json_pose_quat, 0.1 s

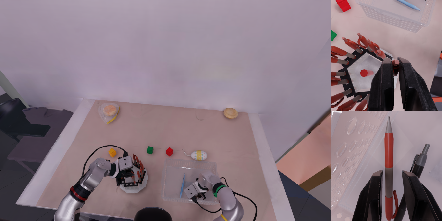R 276 -188 16, -12 11 -99, 86 52 -5, 23. L 288 137 202, 22 -63 -74, -94 -33 0, 7. Camera -46 -31 991, 68 3 -73, 6 -100 1
{"right": {"position": [0.276, -0.188, 0.016], "rotation": [0.079, -0.492, -0.867, -0.018], "gripper": 0.023}, "left": {"position": [0.288, 0.137, 0.202], "rotation": [0.208, 0.762, -0.540, 0.290], "gripper": 0.007}}

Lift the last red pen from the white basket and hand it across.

{"right": {"position": [0.274, -0.190, 0.013], "rotation": [0.076, -0.494, -0.866, -0.010], "gripper": 0.022}, "left": {"position": [0.287, 0.135, 0.193], "rotation": [0.216, 0.758, -0.541, 0.293], "gripper": 0.000}}
